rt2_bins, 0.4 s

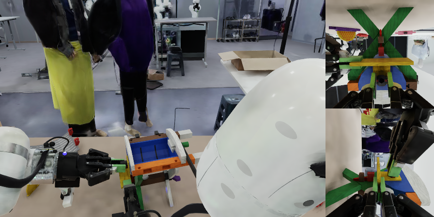R 403 89 98, 96 29 1, -1 1 100, 6. L 444 113 132, 28 -93 -23, 96 29 -2, 22. Camera -90 -28 567, 90 3 -44, 3 -100 -2

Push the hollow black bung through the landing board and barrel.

0 128 128 128 129 128 129 192 128 128 128 128 128 128 148
